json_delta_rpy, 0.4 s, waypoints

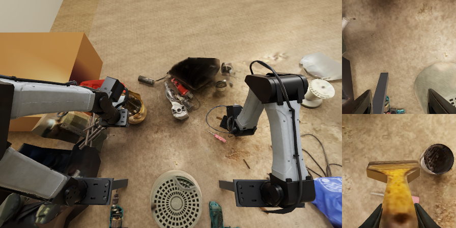R 327 -315 240, 42 -21 -88, -40 -92 3, 29. L 255 226 434, 3 0 -100, 0 -100 0, 55. Camera 55 -1 1045, 37 2 -93, 1 -100 -1

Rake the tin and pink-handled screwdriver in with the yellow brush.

{"right": {"position": {"x": -16.5, "y": 66.0, "z": -8.0}, "rotation": {"roll": 0.0, "pitch": -2.6, "yaw": 15.2}, "grip": 0.27}, "left": {"position": {"x": -0.1, "y": 0.1, "z": -0.1}}}
